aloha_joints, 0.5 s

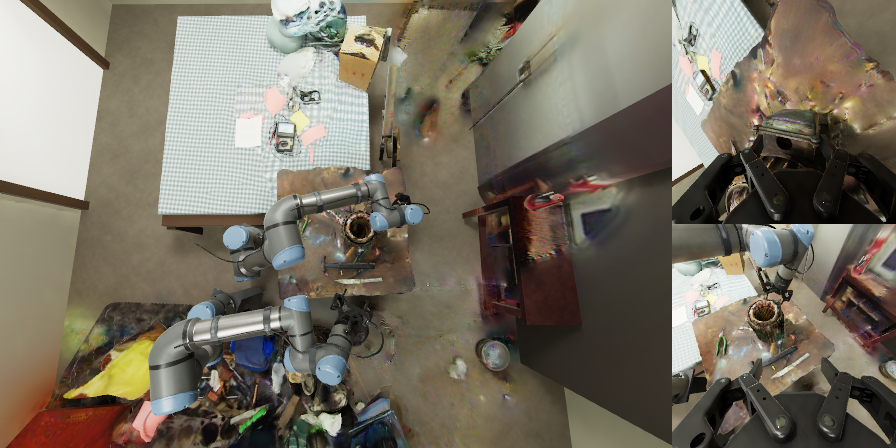R joints -60 -104 -75 -64 119 -45, 595 156 424, 9 61 -78, 99 -14 0, 87. L joints -54 -129 -62 -92 108 -39, 589 555 160, -35 12 -93, 88 -29 -37, 84. Camera 480 245 1391, -5 14 -99, 94 35 0
[-0.943, -2.246, -1.082, -1.613, 1.882, -0.674, 0.96, -1.044, -1.820, -1.317, -1.117, 2.081, -0.785, 1.00]

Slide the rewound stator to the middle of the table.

[-0.928, -2.241, -1.086, -1.624, 1.882, -0.704, 0.95, -1.044, -1.820, -1.317, -1.117, 2.081, -0.785, 1.00]
